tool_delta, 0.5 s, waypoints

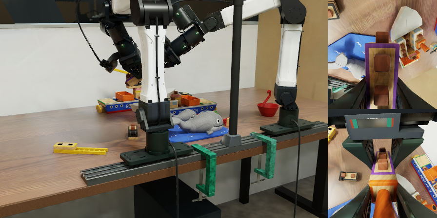R -36 137 1190, -80 58 14, -8 -33 94, 31. L -90 168 1197, 37 87 34, -9 -33 94, 31. Camera 379, 0 24 97, 100 0 0

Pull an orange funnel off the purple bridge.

R520504483500509501489 L531493504504512496488
